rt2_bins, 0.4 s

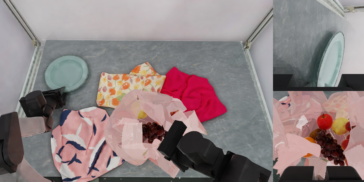R 153 -86 173, 37 55 -75, 83 -56 0, 0. L 448 368 22, 83 12 -55, 54 7 84, 28. Camera 74 25 801, 43 0 -90, 1 -100 0

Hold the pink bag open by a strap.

0 151 153 127 131 126 131 159 118 126 134 126 141 128 158
